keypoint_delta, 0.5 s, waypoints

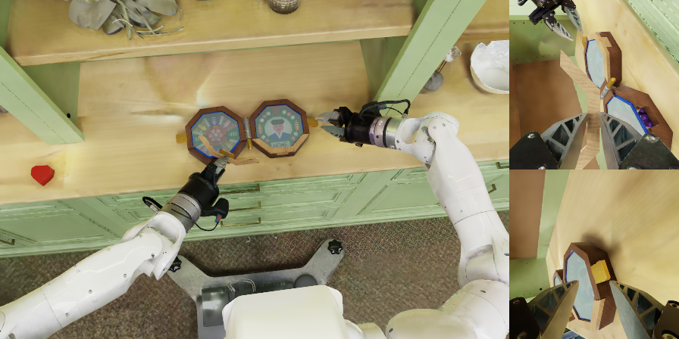R 180 976 484, -73 55 40, 49 84 -26, 38. L -76 917 357, 47 38 80, -32 91 -25, 13. Camera 1233, 0 94 34, 100 0 0

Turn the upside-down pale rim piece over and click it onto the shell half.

R503503504503504499499497501 L508474540473564450459597461
